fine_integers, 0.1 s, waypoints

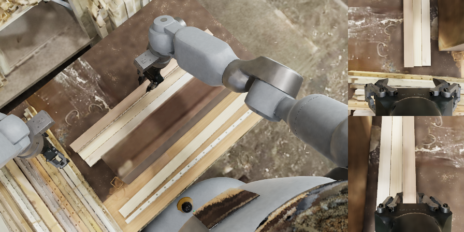R 520 -80 42, 1 33 -95, 98 17 7, 30. L 462 244 134, 2 -14 -99, -99 -16 0, 102. Camera 113 60 1246, 22 -14 -97, -54 -84 0
51951,-8027,4151,-18678,-22355,-3869,3029,46152,24391,13442,23245,-19719,1598,10158

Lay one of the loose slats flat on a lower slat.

51917,-8040,3693,-18752,-22408,-3798,4,46147,24375,13456,23247,-19729,1598,10180
